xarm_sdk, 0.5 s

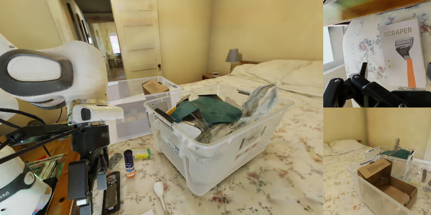R 286 -183 134, -11 -51 -85, 10 85 -52, 89. Camera 394 -385 431, 24 86 -45, 95 -31 -8
arm.set_servo_cartesian([285.7, -182.9, 133.9, -148.4, -2.7, 171.9])
arm.set_gripper_position(850)

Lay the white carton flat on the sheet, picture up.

arm.set_servo_cartesian([287.0, -182.6, 135.2, -148.8, -2.1, 172.3])
